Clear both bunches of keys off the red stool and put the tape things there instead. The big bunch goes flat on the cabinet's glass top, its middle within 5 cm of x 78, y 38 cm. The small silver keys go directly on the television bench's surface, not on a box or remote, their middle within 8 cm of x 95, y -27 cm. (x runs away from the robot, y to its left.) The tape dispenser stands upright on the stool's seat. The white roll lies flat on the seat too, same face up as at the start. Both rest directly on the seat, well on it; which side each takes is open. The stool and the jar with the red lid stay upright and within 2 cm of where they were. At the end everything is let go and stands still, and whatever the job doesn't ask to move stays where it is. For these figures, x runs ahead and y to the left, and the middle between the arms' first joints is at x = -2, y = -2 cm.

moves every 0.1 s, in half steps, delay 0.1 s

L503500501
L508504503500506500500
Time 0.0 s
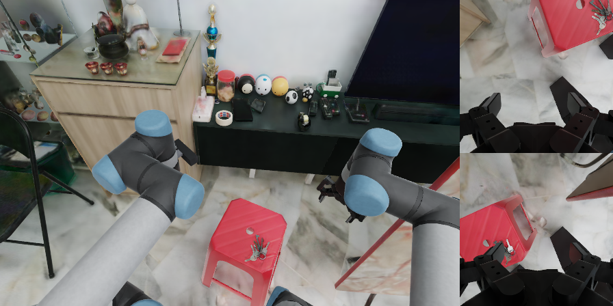C546 R584657337500600498567499426085 L459656348501600501568501427085

L514506507497514499500
L523512510496522500500
L531516513494528500500
L541520516494536500500
L547524520493542499500
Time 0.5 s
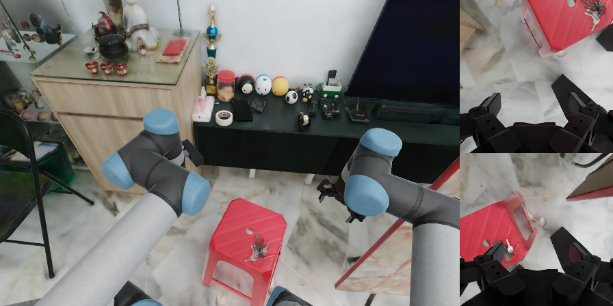C546 R584657337500600498567499426085 L465658351501600498554498416085

L553528519492548497500
L560532519491552495500
L566534518490556496500
L571538521490560496500
L575542519490562496500
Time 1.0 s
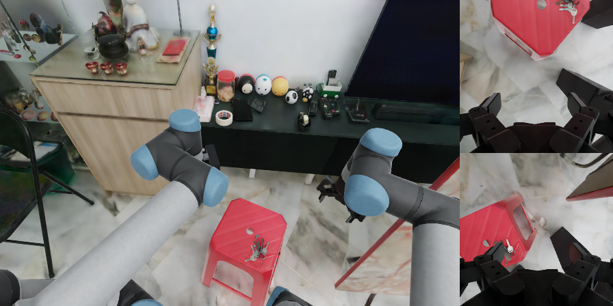C546 R584657337500600499567499426085 L478665355501600491515491402085

L578548516489566494500
L583552512488568492500
L584554509487570490500
L585556506487570490500
L585560502487570488500
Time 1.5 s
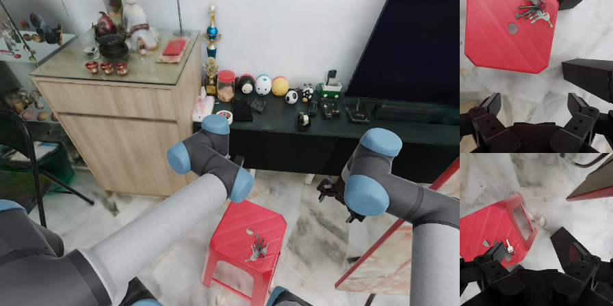C546 R584657337500600499567499426085 L499678359500598480456482412085

L584564498487570488500
L584564494488570486500
L581566491488568486500
L579566487488566486500
L574566485486564486500
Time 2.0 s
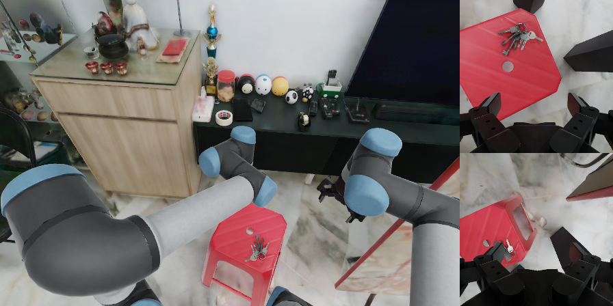C546 R584657337500600499567499426085 L516691358498596472418482445085

L570566482486562486500
L565564480486558486500
L562562477488556486500
L556558477488552486500
L549556478488546486500
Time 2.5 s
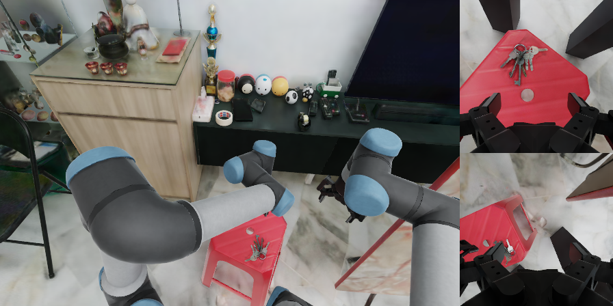C546 R584657337500600499567499426085 L531705353494593464401490489085

L543550478488540487500
L537546479491536489500
L531538481493532492500
L524532484493524494500
L518524486494518496500
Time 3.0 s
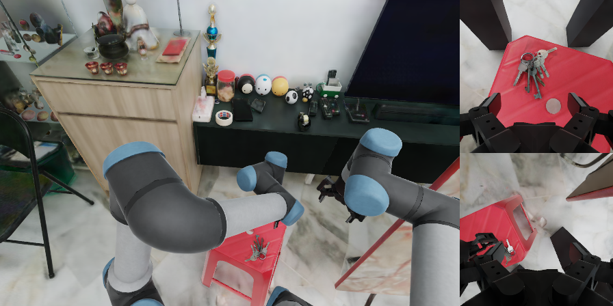C546 R584657337500600499567499426085 L539715349491591460402498517085

L509516490497510497500
L504508494
L501504497
hold
hold
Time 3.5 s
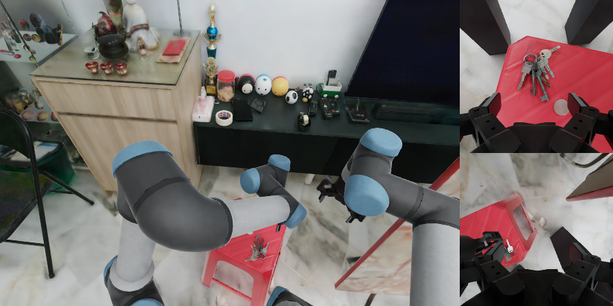C546 R584657337500600499567499426085 L540716348491591459402500521085

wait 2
L497510493500498500484
L496518484500496500484
L496524480500496500469
L496524480500496500483
L497524482500496500470
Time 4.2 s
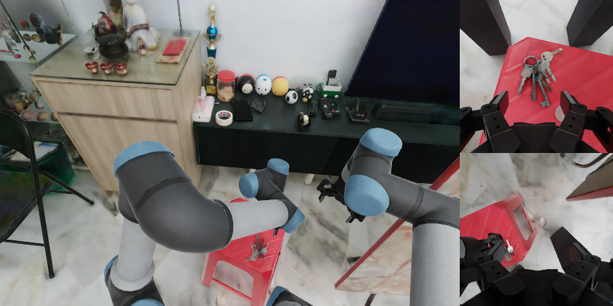C546 R584657337500600499567499426085 L540720345492591459402500520052

L496526480500494500484
L497526482500494500470
L496528484500494500484
L498528490500498500486
L497530493
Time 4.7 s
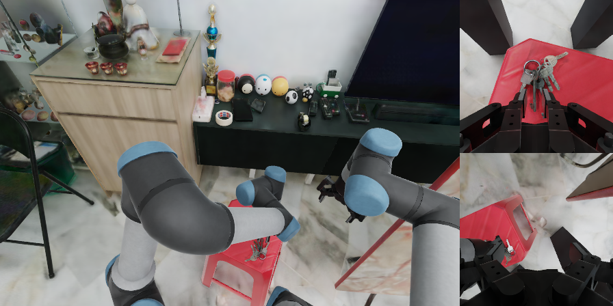C546 R584657337500600499567499426085 L539726342493591458401500516021

L498526496
L498522496
L499514498
L499510498
L498504501
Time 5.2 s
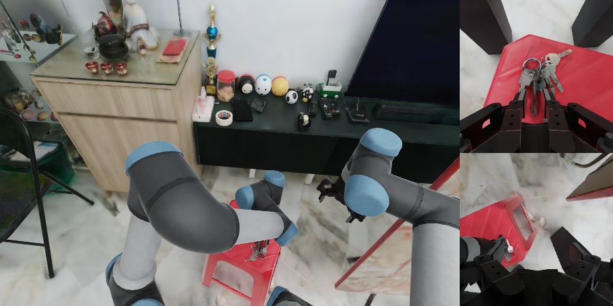C546 R584657337500600499567499426085 L539730341493591458401500516021

hold
hold
hold
L498500501500498500479
L498500501500498500479
L500500500500500500482
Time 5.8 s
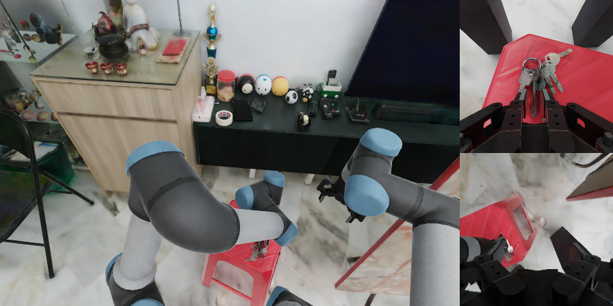C546 R584657337500600499567499426085 L539731341493591458401500516005

L500500500500500500494
L500500500500500500494
L500500500500500500494
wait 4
L500480500
L500460500
L493440509
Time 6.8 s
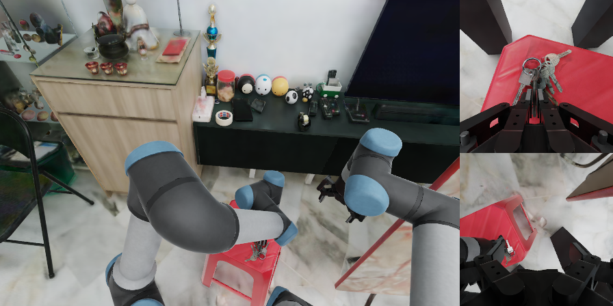C546 R584657337500600499567499426085 L539728341493591458401500516006

L485432521
L478442531
L477458533
L485480521
L496488510
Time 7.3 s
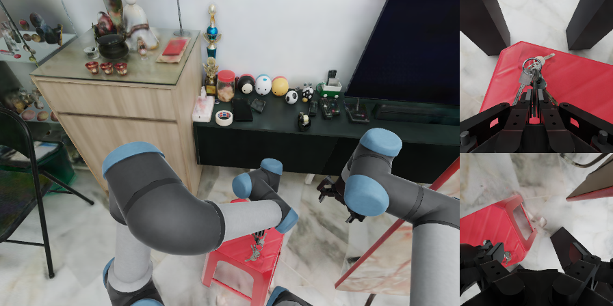C546 R584657337500600499567499426085 L534718346493590458401500516006

L503494501
L503496501
L503496501
L503496501
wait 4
L488484513500488500494
L476466527500478500494
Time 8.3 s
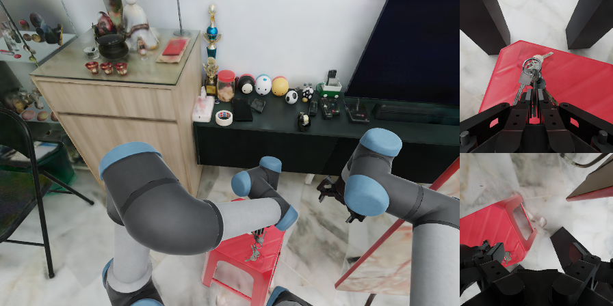C546 R584657337500600498567499426085 L534716347494591458401500515006

L463446546498464501494
L457436552498458501494
L450430557498454501494
L450430557500454500494
L450432557499456498494
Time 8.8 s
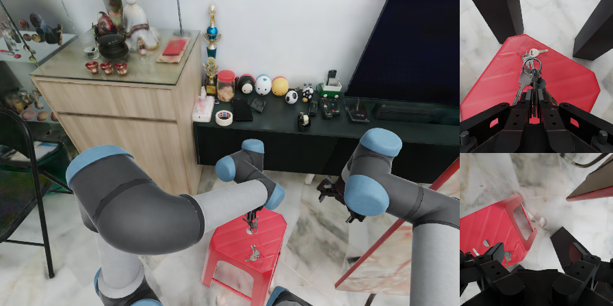C546 R584657337500600498567499426085 L524702358507590458402500483006

L450432557499454498494
L450432557497454499494
L452430556498454501494
L452432556498456501494
L450432557500456500494
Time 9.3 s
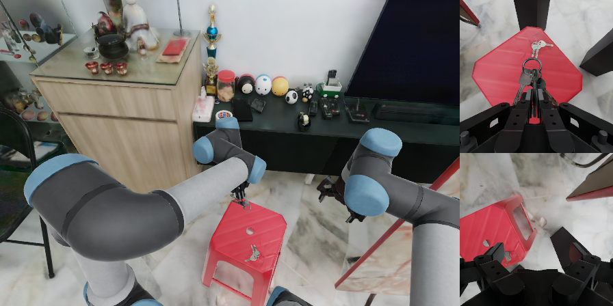C546 R584657337500600498567499426085 L513686371522590462414500449006

L450432557499454498494
L450430557499454498494
L450432557499454498494
L450432557500454500494
L450432557500454500494
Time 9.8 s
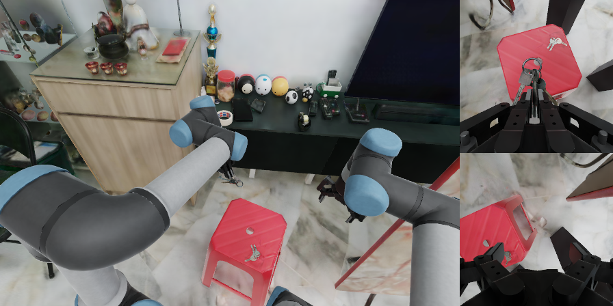C546 R584657337500600498567499426085 L502671384535589473438501422006

L450430557499454498494
L450432557499456498494
L450432557497454499494
L448434558498454501494
L448436558497454499494
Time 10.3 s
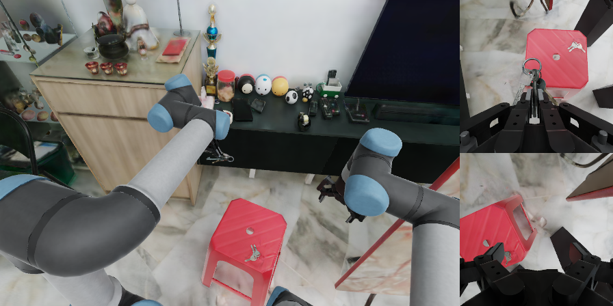C546 R584657337500600498567499426085 L491654398544589487470500405006

L447438561499456498494
L448438562499456498494
L446440563500454500494
L446442563498454501494
L446444563497454499494
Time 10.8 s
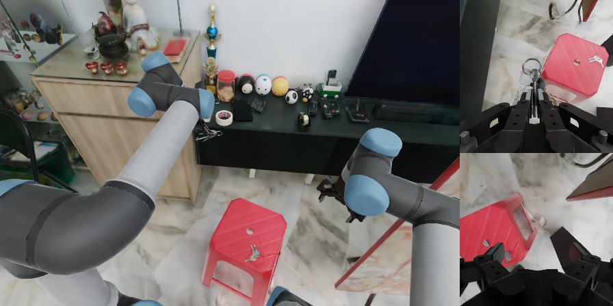C546 R584657337500600498567499426085 L479639411546589503506501400006

L444444564499454498494
L442448565500454500494
L443448567500454500494
L443450567500456500494
L441448567499454498494
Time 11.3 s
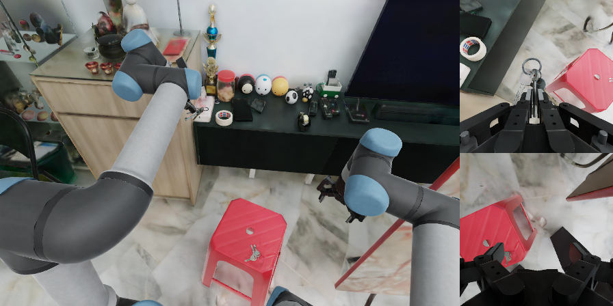C546 R584657337500600498567499426085 L465624427542588521544500410006

L439450568500454500494
L440452570500454500494
L439454568500456500494
L439454568499454498494
L439454568499454498494
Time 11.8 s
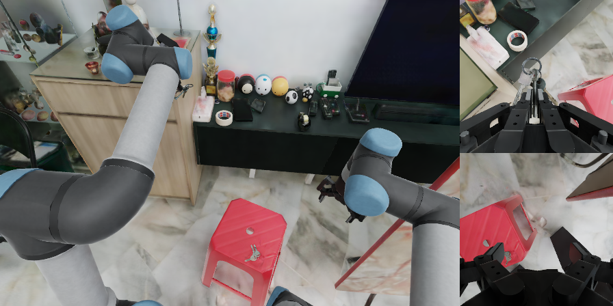C546 R584657337500600498567499426085 L453612441534588534571501429006

L439456568500454500494
L439456568500456500494
L437456569500454500494
L452472552499466498494
L466488538497476499494
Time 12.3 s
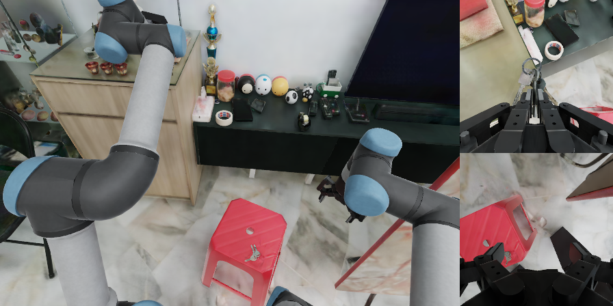C546 R584657337500600498567499426085 L440600455521587545591500458006

L476500525497484499494
L475498528498484501494
L482502518500490500494
L482512520498494501494
L482520518496498502494
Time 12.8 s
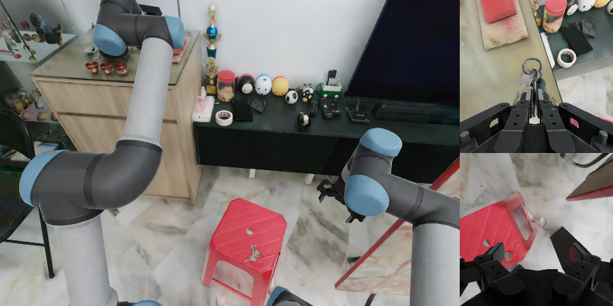C546 R584657337500600498567499426085 L436599460517587546594500466006

L479526522494498502494
L482532518493500503494
L483536518493500503494
L483536518494500502494
L483534518494500502494
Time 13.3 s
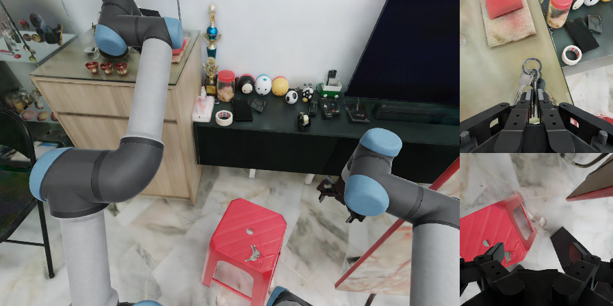C546 R584657337500600498567499426085 L433604464515589543594500466006

L483534518
L485536517494500502494
L486538514
L489536511
L492532506
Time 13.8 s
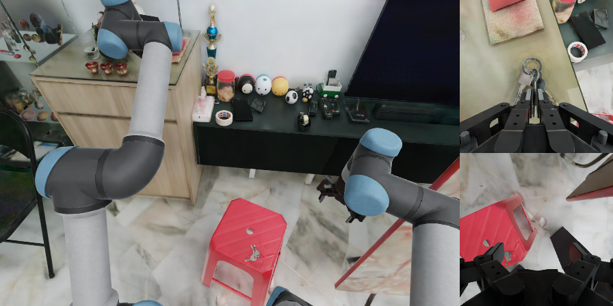C546 R584657337500600498567499426085 L430611466514590541594500466006

L494520502
L496510502
L496504502498500501514
L496502502498500501514
L496504502498500501514
